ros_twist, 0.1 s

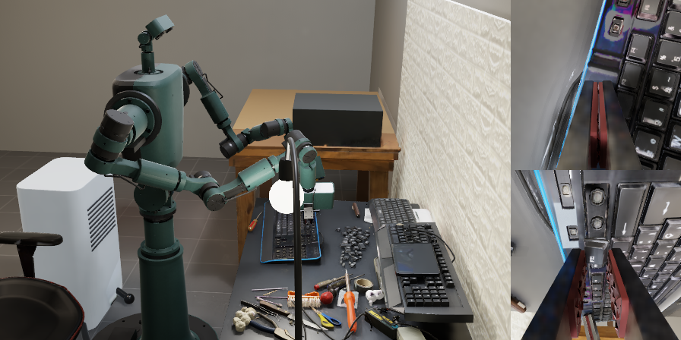R 507 -87 60, 2 42 -91, -100 -5 -5, 11. L 511 101 41, 32 -40 -86, -93 -31 -20, 0. Camera 514 -1776 839, -10 93 -34, 99 10 0

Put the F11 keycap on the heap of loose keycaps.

right_twist: {linear: {x: 0.056, y: 0.040, z: 0.021}, angular: {x: 0.00, y: -0.09, z: -0.36}}
right_gripper: {position: 0.000}
left_twist: {linear: {x: 0.000, y: 0.000, z: 0.000}, angular: {x: 0.00, y: 0.00, z: 0.00}}
left_gripper: {position: 0.000}
